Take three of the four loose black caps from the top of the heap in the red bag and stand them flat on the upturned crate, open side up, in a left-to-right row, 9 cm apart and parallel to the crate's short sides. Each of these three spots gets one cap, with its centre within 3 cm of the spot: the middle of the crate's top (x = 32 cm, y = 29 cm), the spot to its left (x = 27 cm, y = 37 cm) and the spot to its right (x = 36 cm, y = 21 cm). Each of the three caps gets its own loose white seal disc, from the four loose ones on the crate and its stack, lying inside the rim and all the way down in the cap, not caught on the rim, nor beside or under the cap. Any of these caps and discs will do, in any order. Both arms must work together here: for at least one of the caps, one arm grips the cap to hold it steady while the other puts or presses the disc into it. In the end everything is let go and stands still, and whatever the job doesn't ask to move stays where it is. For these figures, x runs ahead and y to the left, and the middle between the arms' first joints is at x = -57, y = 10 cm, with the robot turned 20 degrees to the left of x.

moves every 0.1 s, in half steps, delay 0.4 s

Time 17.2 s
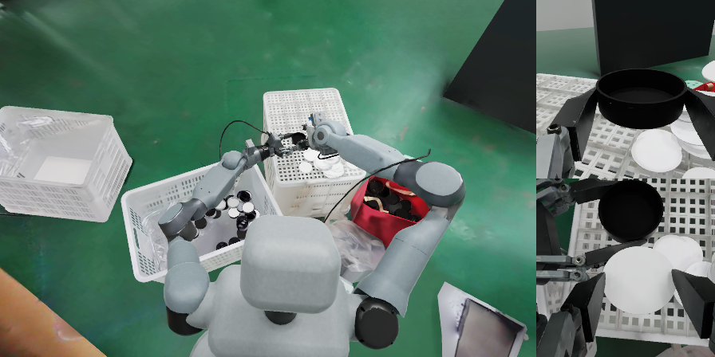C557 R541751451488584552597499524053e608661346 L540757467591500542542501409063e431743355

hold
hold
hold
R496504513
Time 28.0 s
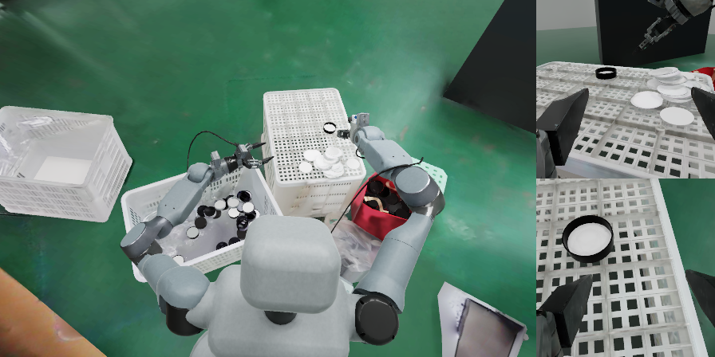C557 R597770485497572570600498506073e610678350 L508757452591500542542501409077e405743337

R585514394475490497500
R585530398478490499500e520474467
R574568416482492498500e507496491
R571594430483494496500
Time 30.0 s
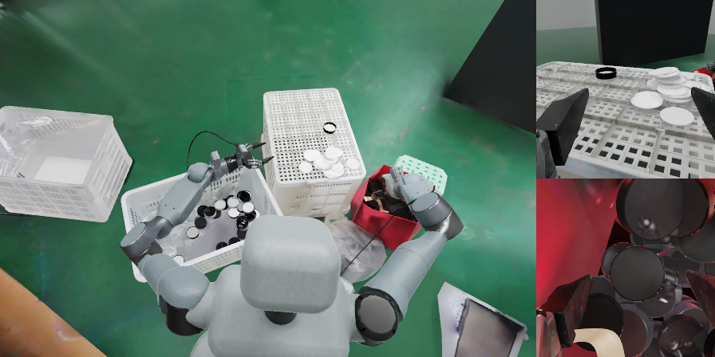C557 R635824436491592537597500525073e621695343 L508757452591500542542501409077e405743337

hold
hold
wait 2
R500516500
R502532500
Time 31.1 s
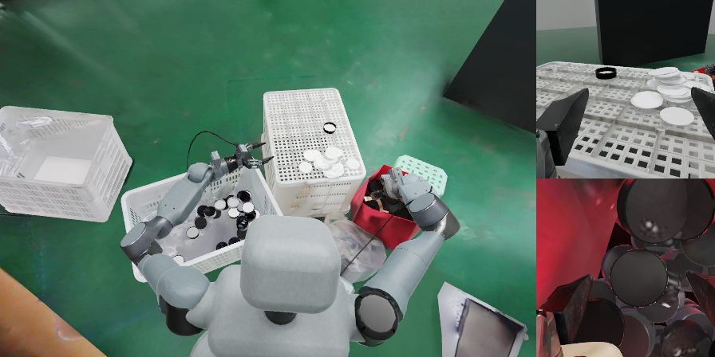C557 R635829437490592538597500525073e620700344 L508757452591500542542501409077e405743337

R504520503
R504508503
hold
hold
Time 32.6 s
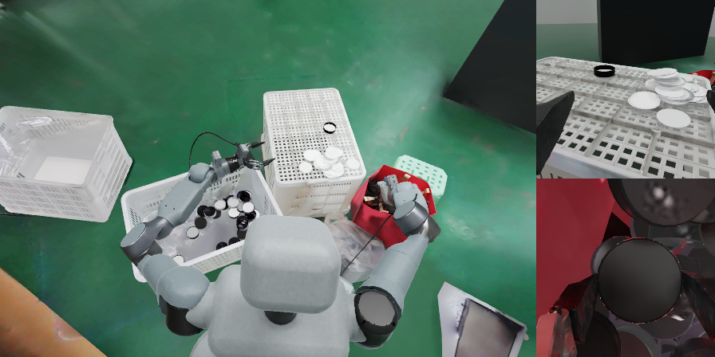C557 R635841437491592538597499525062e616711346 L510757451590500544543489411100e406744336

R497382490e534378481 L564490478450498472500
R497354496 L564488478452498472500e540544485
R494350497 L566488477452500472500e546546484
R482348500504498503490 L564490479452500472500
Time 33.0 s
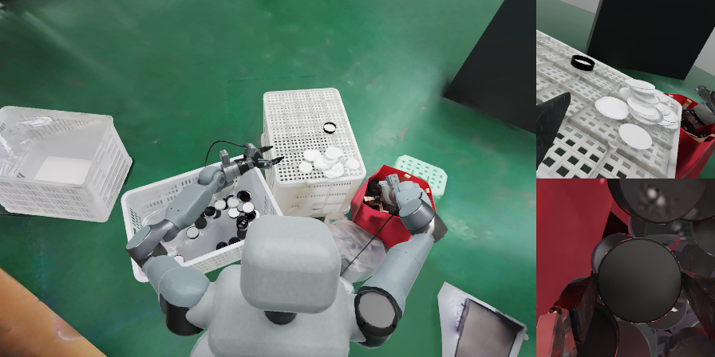C557 R636834435491592537597499525062e619701344 L522756448589499545539452421101e410749335

R478348501509498505490 L560488482452498472500
R451358494524496511490 L560488480452498472500
R425366496538492515490 L562488478452500472500
R395404486547488522490 L560490480452500472500
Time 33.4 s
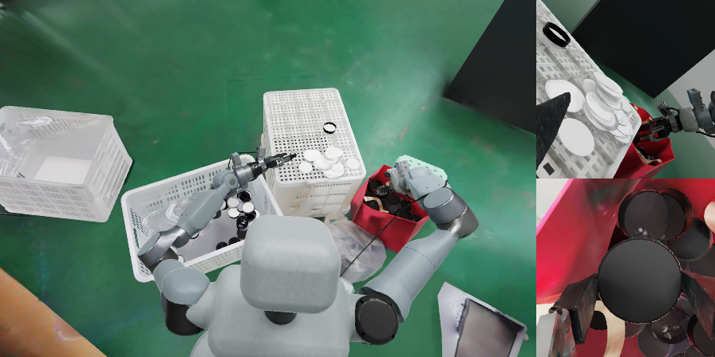C557 R635804436490592539597499526062e626679335 L534755445588498547527421445101e418757333

R381428485552486525490e565528382 L560490480450498474500
R378446480552488527490e555552400 L558490480452498474500
R379444488556488527490 L556486483456498473500e542516496
R379446488556488525490 L547492486463498479500e528508500
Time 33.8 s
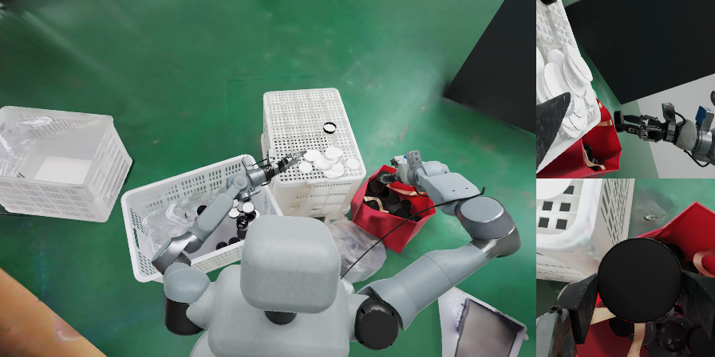C557 R625777436481578560595501530062e635668317 L546753441587498549510403477101e428763331

R385454483554488525490 L541496487470500484500
R381454487552488525490 L527492490480500488500
R378456492552488525490 L515496494487500494500
R366460506547488520490e481566571 L504498499494500497500e491492507
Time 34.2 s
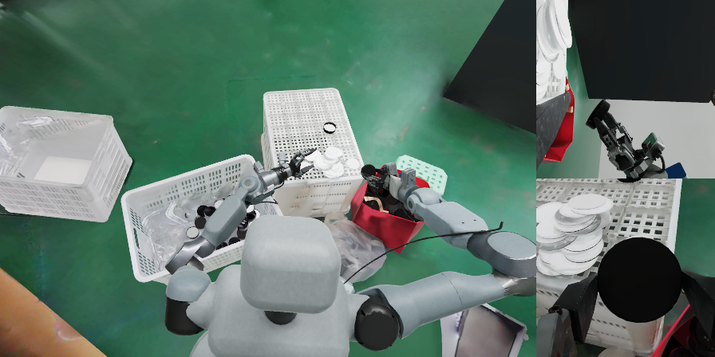C557 R602765434464544582592503539062e643676304 L557752438586499551493401510101e437767329

R361470516541490517490e490618544 L504498499e483490512
R382472526528496516490
R407478530520500514490
R439484524511498509490
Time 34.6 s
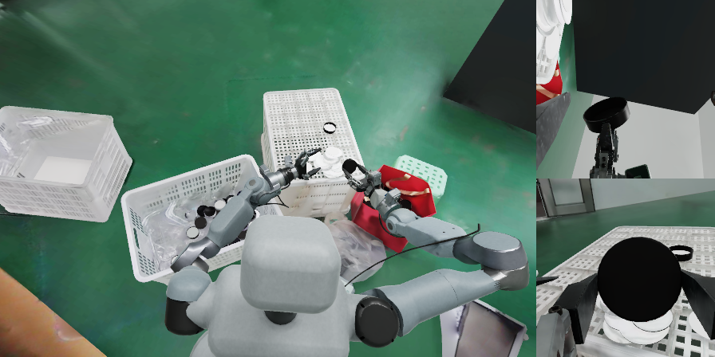C557 R578754433452504588588500548062e643687310 L561751437586499550487403521101e439768330

R466490517507500505490 Le485490508
R491494509 Le485490508
R494496503
R500496502
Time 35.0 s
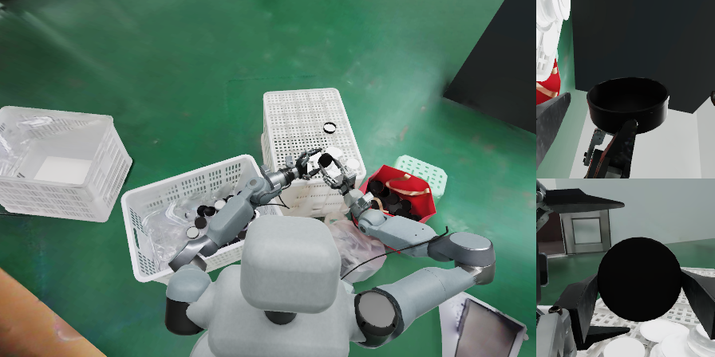C557 R557751438449487585586500551062e640703316 L562751437587499550487403520101e438767331

R500494502
R500494502
R500496500
R498496500
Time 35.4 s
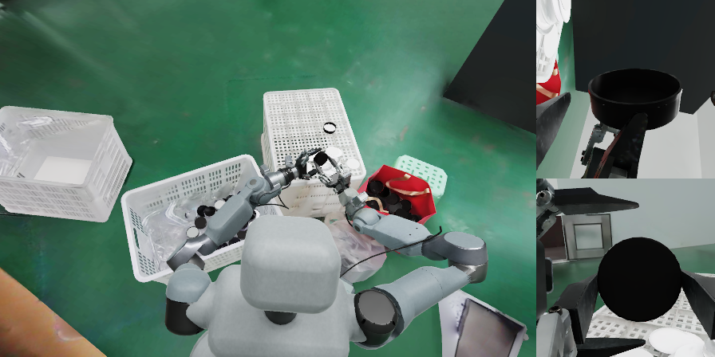C557 R556750439450485585586500551062e639706318 L561751437586499550487403520101e436766332

hold
hold
hold
hold
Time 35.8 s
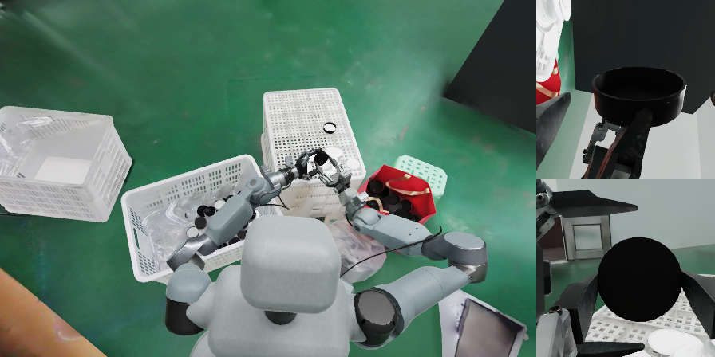C557 R556750439450485585586500550062e639706318 L561751437587499550487403520101e436766332

hold
L498498500500500500460
L500498500500500500460
L500498500500500500460
L500498498500500500479
L500498498502500500491
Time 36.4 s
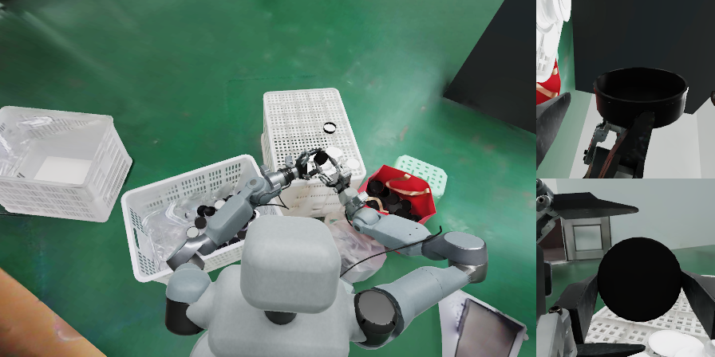C557 R556750439450485585586500550062e639706318 L561751437586499550487403520092e436766332

L502498498502500500491
L502498498500500500491
hold
R502502500500500500514
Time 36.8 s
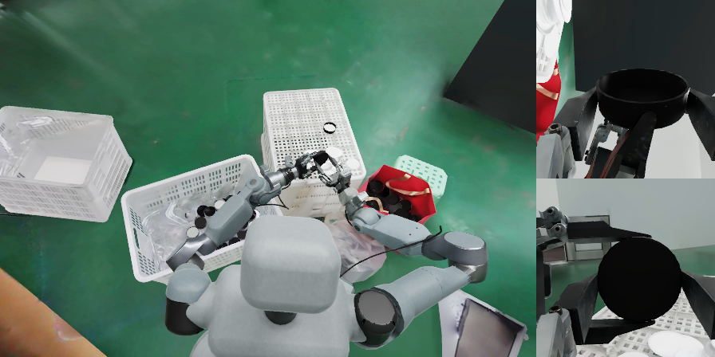C557 R556749439450485585586499550062e639706318 L561751437586499550488403520062e436766332

R502502500500500500507
L492504513
L482512531
R498502502494506501500 L458518566520498512490
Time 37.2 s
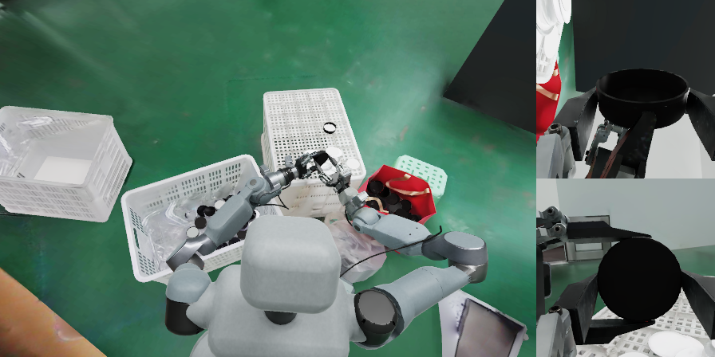C557 R556749439450485585586499550064e639706318 L561751437586499551488403520062e436765332

R494504503490512501500 L443522586539500521490e476456550
R484506502480524503500e494474519 L440526581553500531490e469450553
R478512505472534502500e487468536 L450524565562498538490
R460512499466538502500 L460516552565500538490
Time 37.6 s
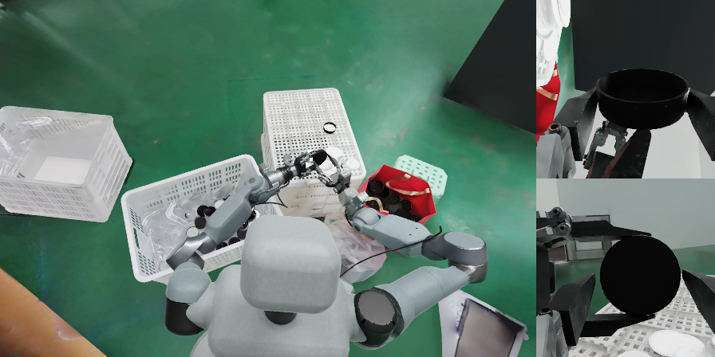C557 R556751439452487587587500549069e639705319 L559751441587498549489402514062e435763335

R458514500462542505500 L460514550565502538490
R456510500464542505500 L455516554565500538490
R458506502466542504500e426474596 L453516557565500538490
R462508505464544505500e409466603 L455516554565500538490
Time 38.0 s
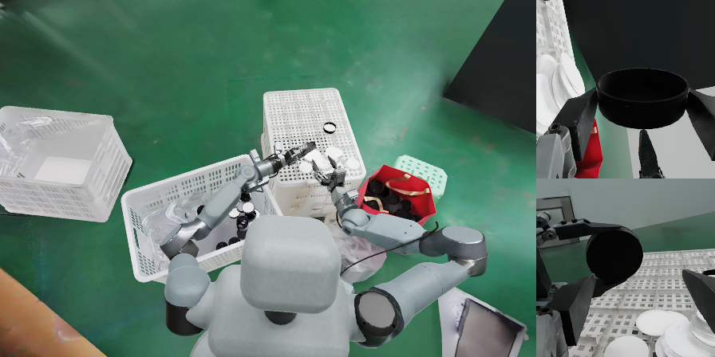C557 R556755442476504597597508524069e635702325 L549754454588496547512405470062e431754344

R463506509464542501500 L453514557567498538490
R469506512466544500500 L455512554565498536490
R474506514466546502500 L458512552563500536490
R476510515466546502500e380462568 L466510545553500531490
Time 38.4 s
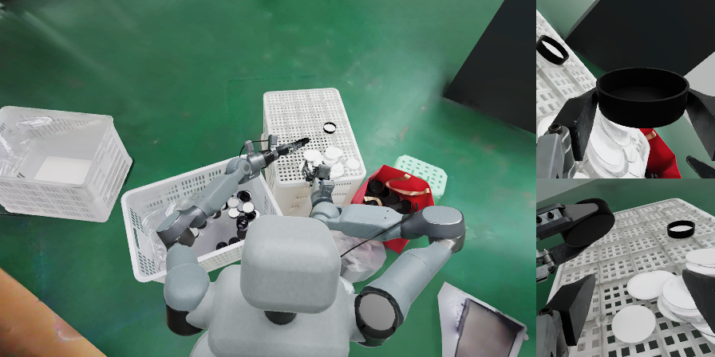C557 R550760442508532595598513488069e622700341 L542756463590497544532437429062e429745352

R480512519468546502500e369434562 L467508541544498525490e525482519
R498526533480536501500 L477506527528498516490e522492511
R515550540488526500500 L485502520517498508490
R523558525490516499500e459504511 L491498511508500503490
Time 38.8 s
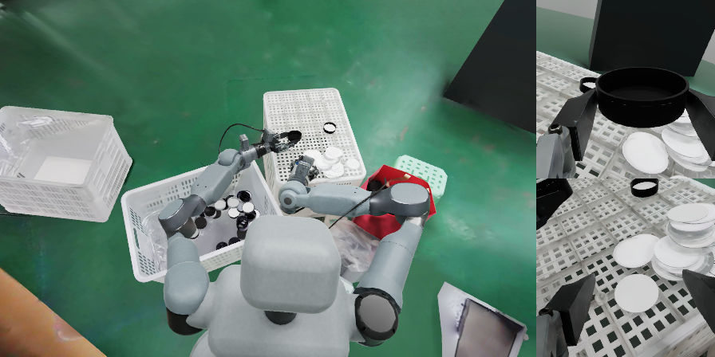C557 R544765442534557575589506455069e601697356 L534757472591499542542483411062e432739358

R514538516496506499500e473484508 L497500506
R512506515 L499500504
R509502505 L499498504
hold
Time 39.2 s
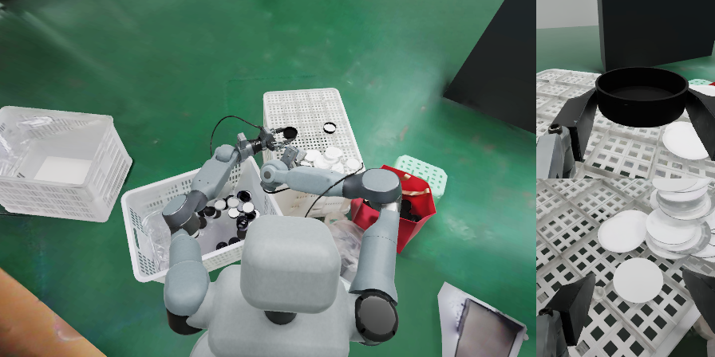C557 R543774446546566559579499439069e586692363 L531758475591500542542500409062e434737360

hold
hold
hold
R505512505
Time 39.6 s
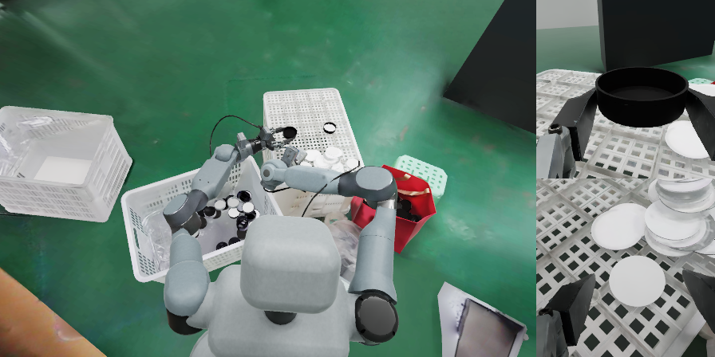C557 R545775448548565559579499438069e583691364 L531758476591500542542500409062e435736360

R508524511
R512538513
R512542513e486504504
R509538507e484496504
R509526507
R504518503
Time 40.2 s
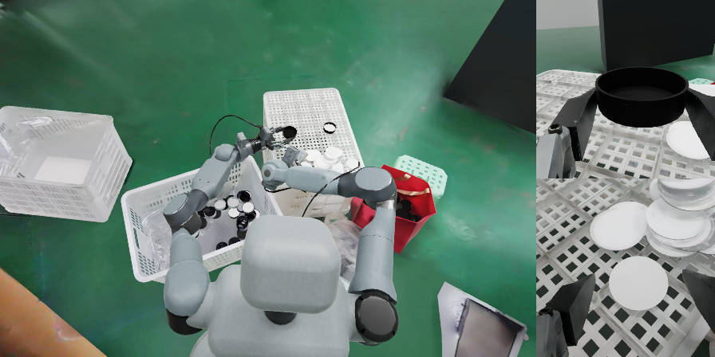C557 R546779450547565560579499438069e582692364 L531758476591500542542500409062e435736360

R502516500
R498508500
hold
hold
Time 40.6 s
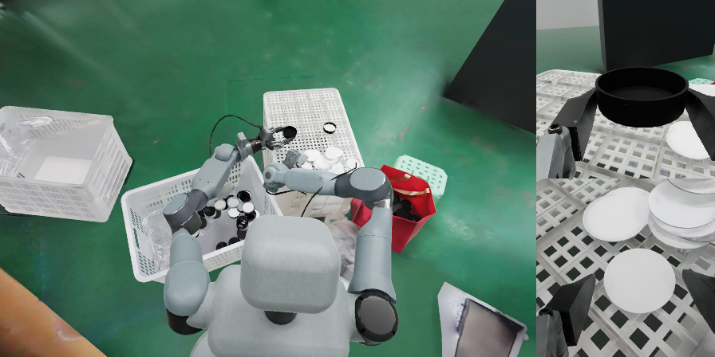C557 R548785451548565559578499438069e581693365 L531758476591500542542500409062e435736360

hold
R500504500500500500478
R500506500500500500478
R500506498500500500484
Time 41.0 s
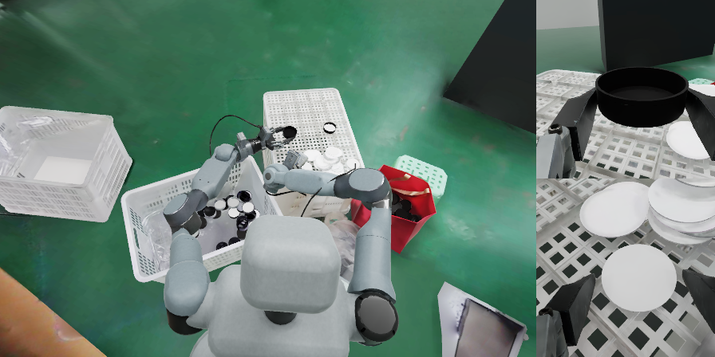C557 R547786451548565559578499438069e580694365 L531758476591500542542500409062e435736360

R499508496498500500494
R499508496498500500494
R499508496498500500494
R499492492496494501504 L502500498
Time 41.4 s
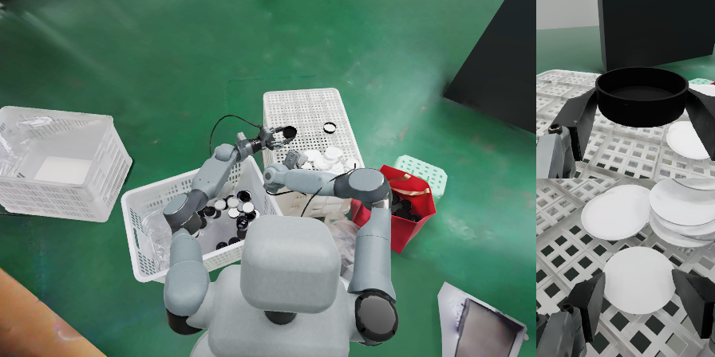C557 R547785452548564560578499438053e581694365 L531758476591500542542500409062e435736360

R498478488496488503500 L503500496
R498436482492474503500 L509500491
R495402480488462504500e582410467 L508504487
R492384485486454504500e595404453 L514506480
R488390487484448504500 L519506475
R487408494482446504500 L521504473
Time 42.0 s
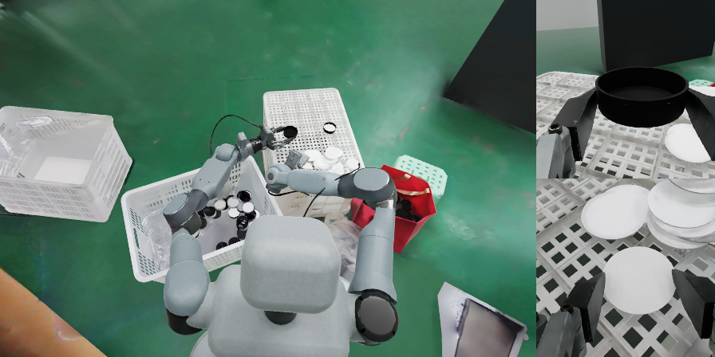C557 R548782449542567561584497446053e587688362 L532757476591499542542500409062e434737360

R486418502484448504500 L521504473
R485438510485450506500 L517504478
R486450516485454506500e535484471 L515506480
R497464521488464504500e516486484 L510504485
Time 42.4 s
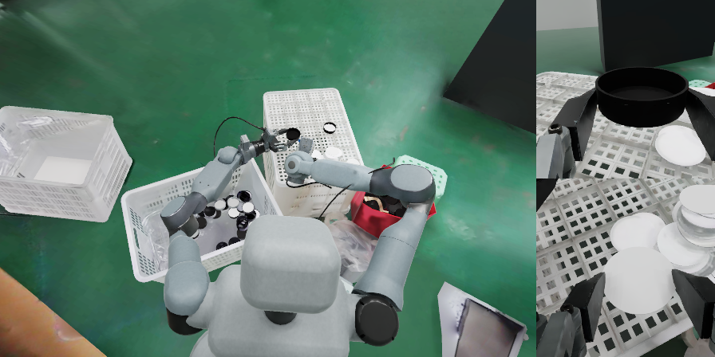C557 R545761447517576563598495480053e603674353 L536758472590500543543500410062e432738358

R495472523492470503500 L507504489
R500484516494480501500 L503504492
R506490511496490501500 L501506494
R503492506e490472497 L499506496
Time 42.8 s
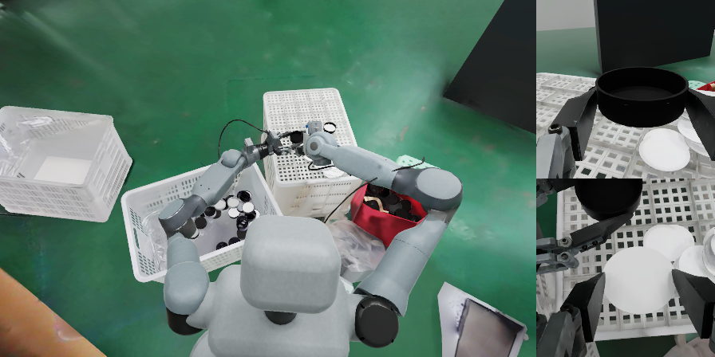C557 R541752449493583556599498514053e611669347 L539758468591499542542500409062e431739357

R501492504e490472497 L498506498
R504494503 L496506501
L496506501
L496506501
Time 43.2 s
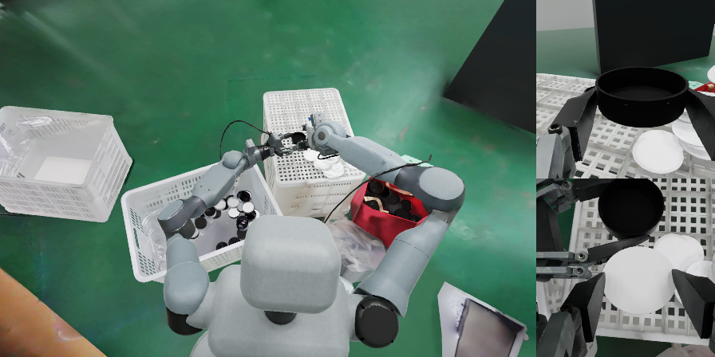C557 R540751451487585552597500524053e611667346 L540757467591499542542500409062e430740356

L496506501
hold
hold
hold
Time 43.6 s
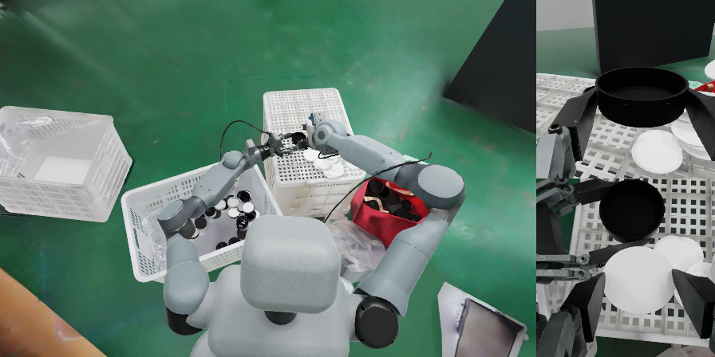C557 R541750451487584552597500524053e610665346 L540758467591500542542500409062e430740356

hold
R496502513
R491506525
R485514542
R481518555e440486532
R483516555e435480529
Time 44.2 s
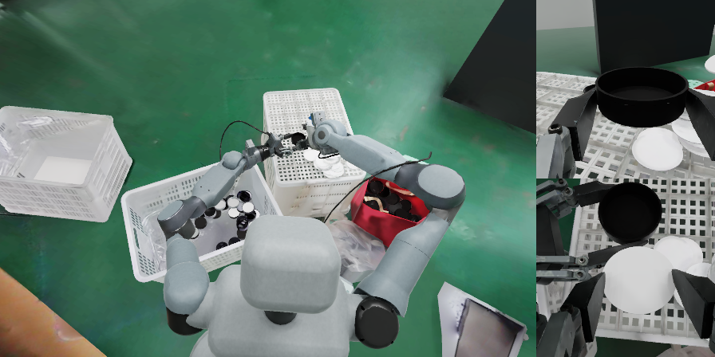C557 R541750452488584552597499524053e608665347 L540758467591500542542500409062e430740356

R495510551
R500506542
R494508531
R494506519e467486508
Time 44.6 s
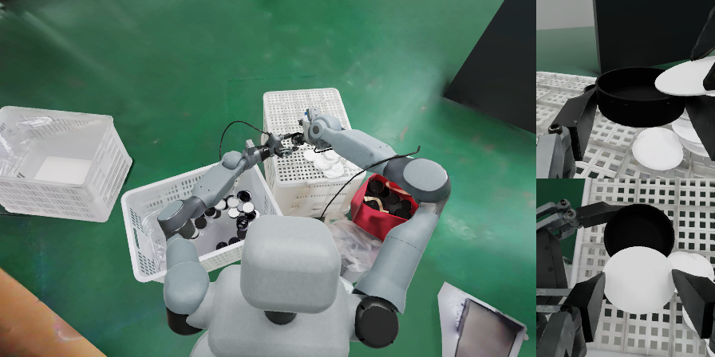C557 R536753461487585552597500525053e601665352 L540758467591500542542500409062e430740356

R496504513e468478504
R503500508
R503500504
hold
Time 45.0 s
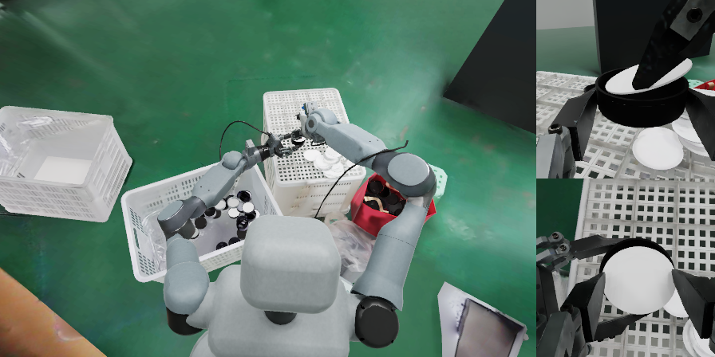C557 R535754467487584552597500524053e594664355 L540758467591500542542500409062e430740356

hold
R500500500500500500521
R500500500500500500521
R498500500508500501516
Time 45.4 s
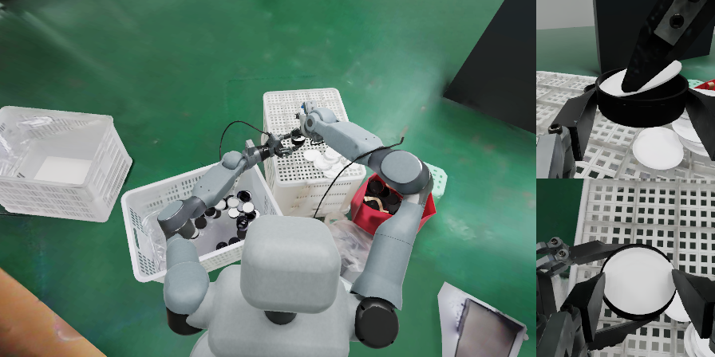C557 R536754468487584552597500524053e592662355 L540758467591500542542500409062e430740356

R498502500517500504505e515486488
R499510494529500506500e538492481
R499514492538498509500
R496526482534498510500
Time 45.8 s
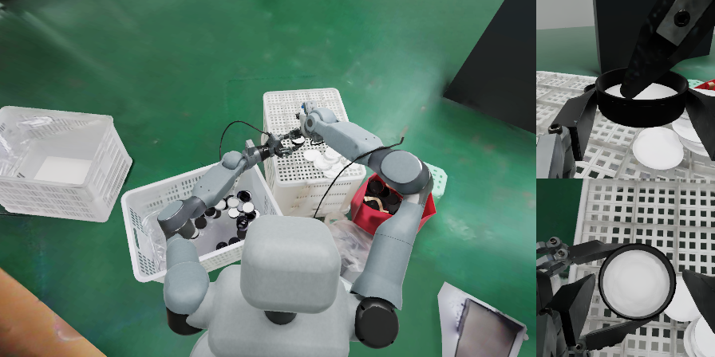C557 R536754469487583555597499524072e593662354 L540758467591500542542500409062e430740356

R493534481525498509500
R492528485517498504500
R497520490510500503500
R497508494
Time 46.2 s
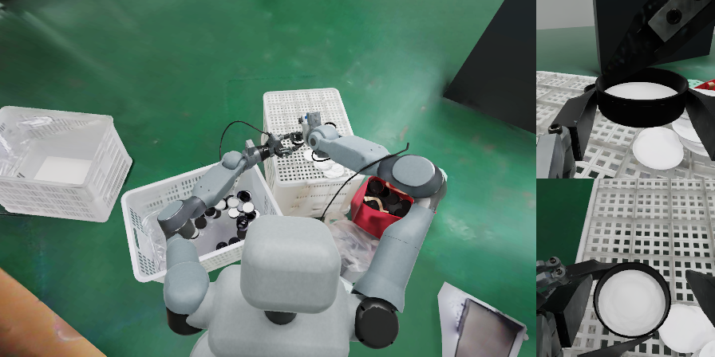C557 R536754471483565574597499523073e599662352 L540758467591500542542500409062e430740356

R501506496
hold
hold
hold
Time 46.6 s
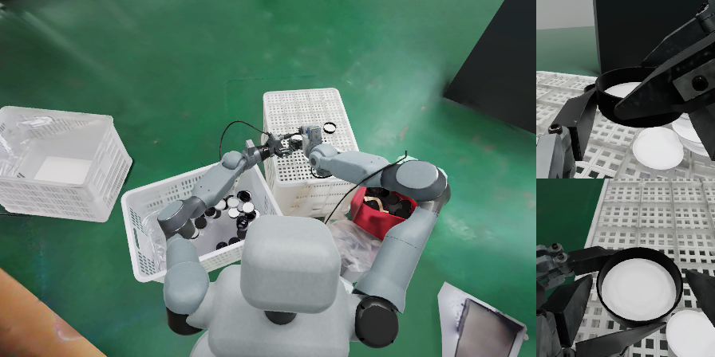C557 R535757469481557580597499523073e603666351 L540758467591500542542500409062e430740356

R500502498498500500478
R500502498498498500478
R498500500500500500484
R500498500500500500490
R500498500500500500490
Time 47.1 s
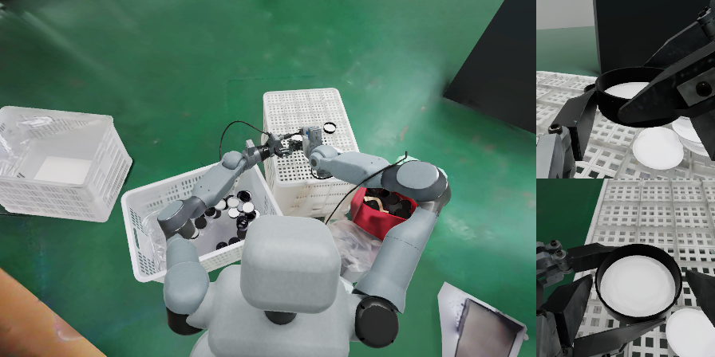C557 R536757469481558579597499523068e603666351 L540758467591500542542500409062e430740356

R500498500500500500490
hold
L500498500500500500517
L500498500500500500517
R499498510 L476500489500500500514
R496498519 L453500478500500500505
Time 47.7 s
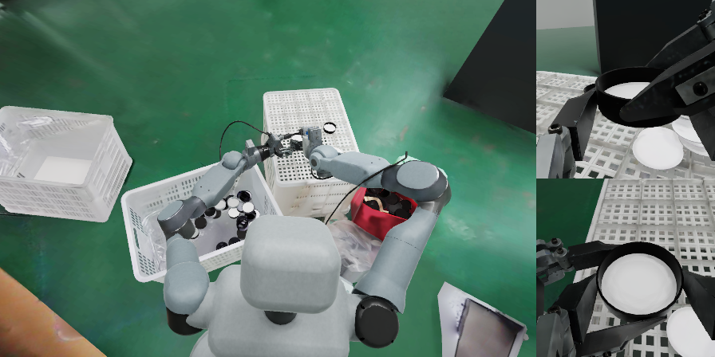C557 R535757469481558579597499524063e603666351 L540758467591500542542500409062e429740356

R495500541 L406504458
R495504557500502500490 L381502439
R523518580500508500490 L385504440
R542530591500510500490 L412500445
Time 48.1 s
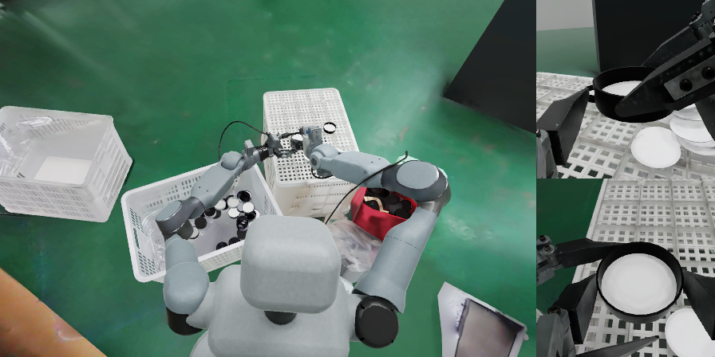C557 R536757471482558579597499523063e602667352 L535758465590500543543500410077e424740353

R571546598502514500490 L448496460e458506457
R584552598502518500490 L463498477e476508469
R580560586500516500490e465590527 L486498488
R569556580502514500490e461592523 L495502495
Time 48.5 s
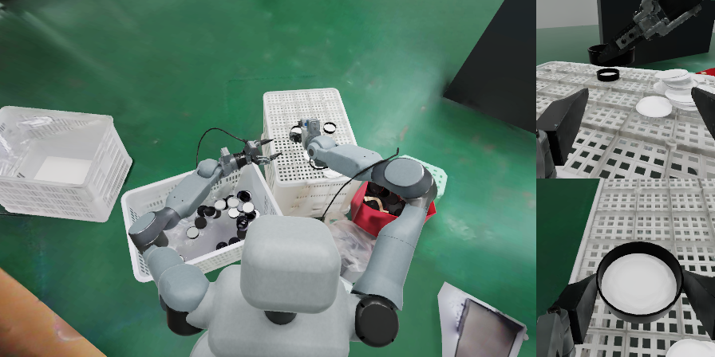C557 R538760484484558579598500520063e596673357 L513759455590500543543500410078e408740343

R551556564502512500490 L502500498
R533556550500508500490
R517550534
R516544526
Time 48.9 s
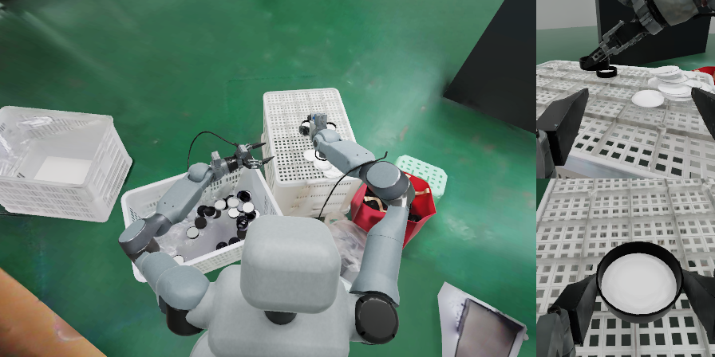C557 R552771501492558581599500511063e588688362 L508758452591500542542500409078e404740338

R510530515
R507520509
R503508506
R498504502
